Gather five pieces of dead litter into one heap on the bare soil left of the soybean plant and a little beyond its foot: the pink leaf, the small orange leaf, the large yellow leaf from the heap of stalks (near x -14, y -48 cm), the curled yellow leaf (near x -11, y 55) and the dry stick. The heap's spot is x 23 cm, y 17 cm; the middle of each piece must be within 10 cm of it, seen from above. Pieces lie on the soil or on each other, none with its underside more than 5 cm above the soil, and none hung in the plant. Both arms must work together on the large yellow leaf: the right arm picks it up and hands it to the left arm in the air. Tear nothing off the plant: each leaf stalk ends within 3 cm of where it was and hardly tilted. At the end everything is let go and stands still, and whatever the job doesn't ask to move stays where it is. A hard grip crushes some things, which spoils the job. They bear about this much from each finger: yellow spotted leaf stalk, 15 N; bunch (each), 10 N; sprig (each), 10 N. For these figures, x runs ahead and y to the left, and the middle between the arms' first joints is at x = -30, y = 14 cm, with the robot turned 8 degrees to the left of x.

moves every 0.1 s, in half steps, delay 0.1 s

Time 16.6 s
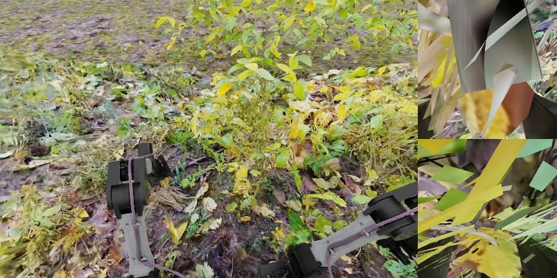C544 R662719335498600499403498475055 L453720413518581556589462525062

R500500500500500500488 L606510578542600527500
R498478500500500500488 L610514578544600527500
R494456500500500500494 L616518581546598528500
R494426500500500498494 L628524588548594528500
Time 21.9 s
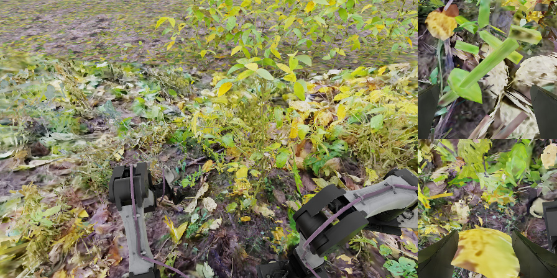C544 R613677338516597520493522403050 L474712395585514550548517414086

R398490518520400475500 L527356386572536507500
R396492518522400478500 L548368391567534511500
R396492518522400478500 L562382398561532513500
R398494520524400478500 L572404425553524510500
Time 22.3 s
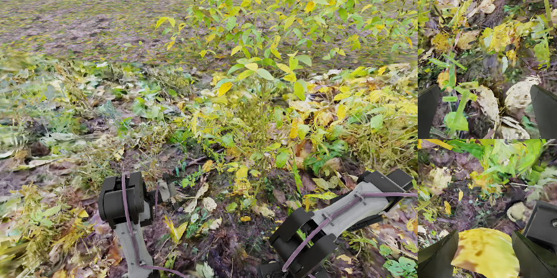C544 R598675340516592536542527413050 L480692378593502536531549418086

R400496521526400478500 L580426448543520509500
R400498519530402478500 L566458475522508504500
R398498518530402480500 L550468496518498503500
R398498516533404482500 L523478510514492501500
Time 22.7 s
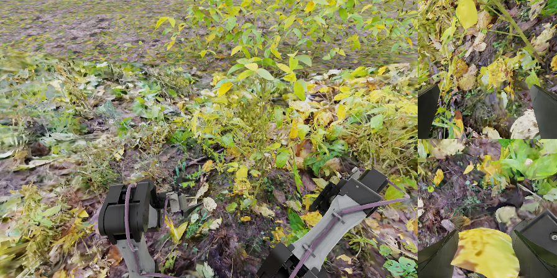C544 R583674341508585553581526447050 L494684370597500523518562423086

R398496516535404483500 L505480512512488501500
R401498513535406487500 L493482514510488501500
R403496513535406487500 L493482510510490501500
R411492515537408489500 L493482508510492501500
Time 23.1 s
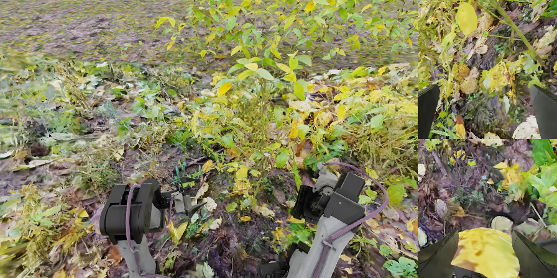C544 R569674343488576564598520494050 L495684370597500524519562424086

R413490516539408489500 L493482508510492501500
R416490518541408491500 L496484506508494501500
R416488518541408491500 L496490504506496500500
R418488522543408491500 L498494502
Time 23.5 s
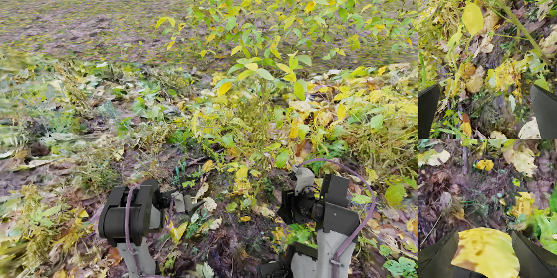C544 R558672346463565567591509541050 L495682371596500527521565427086

R416486524545408491500
R416488530545410491500
R413490532543410493500
R411498535543412493500
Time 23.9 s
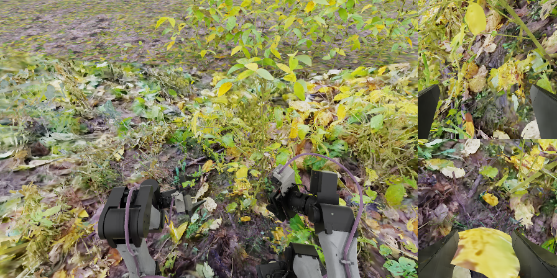C544 R547669353439553559563487576050 L495682371596500527521565427086

R407502535545414493500
R401506533549414494500
R397510530549416494500
R390520528551418492500
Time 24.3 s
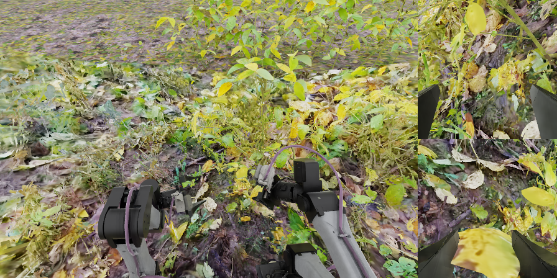C544 R533668363421544542526461589050 L495682371596500527521565427086

R384528525551420492500
R390538520545430491500
R400542517539440491500
R425538508529456490500
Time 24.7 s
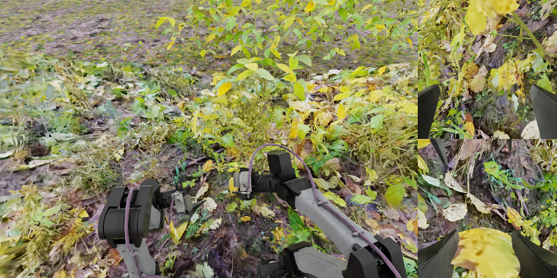C544 R515674370412542522492441580050 L495682371596500527521566427086

R443528506523468492500
R466508503518480497500
R480496502512488499500
R488488501510492503500
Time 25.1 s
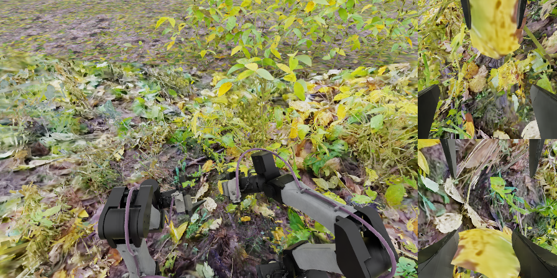C544 R509679371412545515480436574050 L495682371596500527521566427086

R488488499508494503500
R488488499506494504500
R490488497504494504500
R492490497502494502500
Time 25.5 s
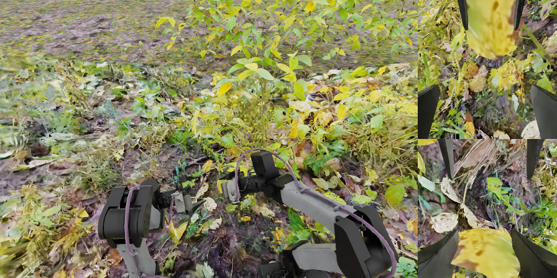C544 R509679371412545516480435573050 L495682371596500527521566427086

R492492497502494502500
R492492495502494502500
R494494496
R496496498
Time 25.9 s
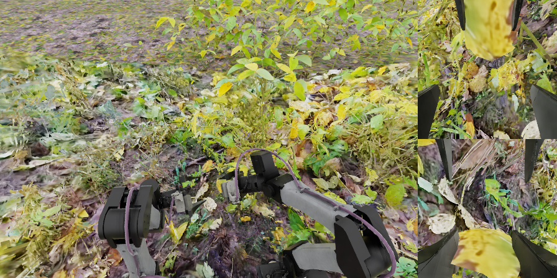C544 R508678371411544515479433571050 L495682371596500527521566427086

R498496498
hold
hold
hold
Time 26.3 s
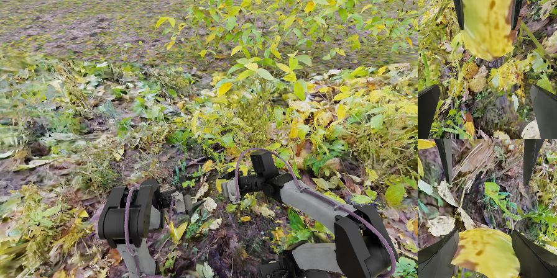C544 R508678371411544514478433571050 L495682371596500527521566427086

hold
L514502505
L527504510502498502500
L537506515
L538506523
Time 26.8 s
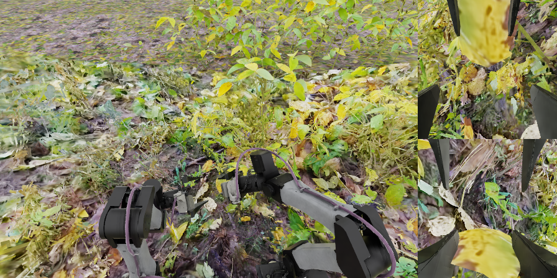C544 R508678371411544514478434571050 L499682371597500526520566427086

L536502527
L536504531
L536508531498494502500
L534510531498494502500
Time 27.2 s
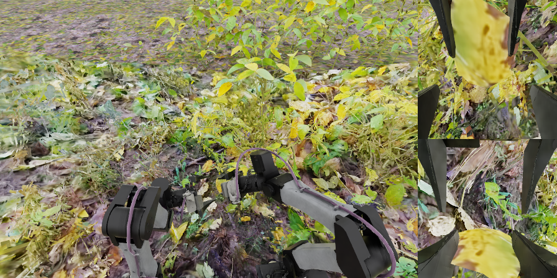C544 R508678371411544513478434572050 L505682372597500526519567429086

L522508526
L508510521
L503510518496496500494
L503510516496498500494
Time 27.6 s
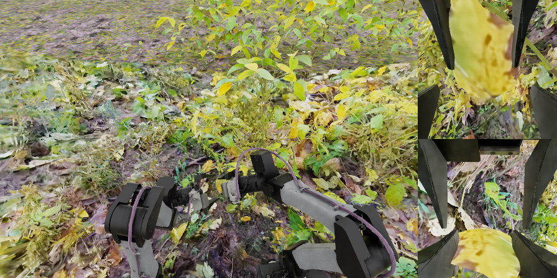C544 R508678371411544513478434572050 L507682374596500528520568430084

L503508514496498500488
L503504512498500500488
L503504508498500500488
L502504504498500500488
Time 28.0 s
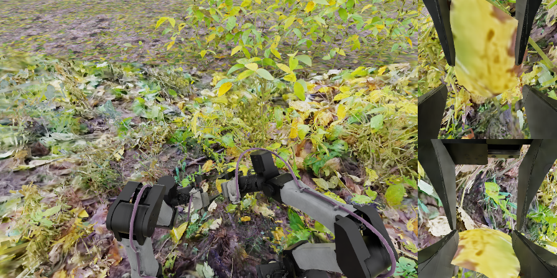C544 R508678371411544513478434572050 L508682375596500528521568429068

L502502502498500500488
L500500502498500500488
L500500502498500500488
L500500502498500500488
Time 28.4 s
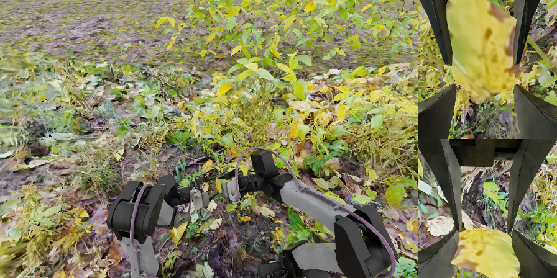C544 R507677371411544514478433571050 L508683375596500528520567429054

R500504498 L500500502498500500488
L500500502498500500494
R500504498 L500500500500500500494
L500500500500500500494
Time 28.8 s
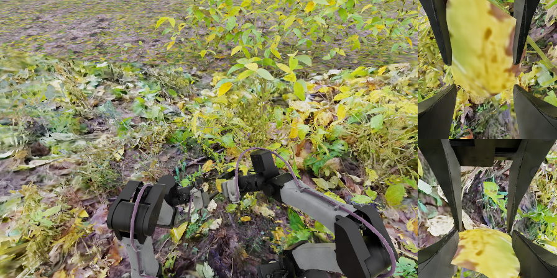C544 R508677371411544514478433571050 L508683375596501528520567429054

L500500500500500500504
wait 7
R500504498
R500504498
R500504498
R500504498
R500504498
R500504498
hold
hold
hold
hold
R500502498498500500537
R500502498498500500537
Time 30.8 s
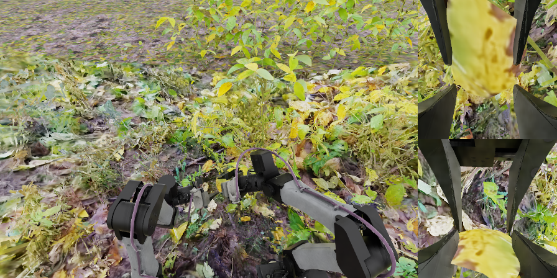C544 R508678371411544514478433571063 L508683375596501528520567429053

R500500500498500500524
hold
hold
R500496504
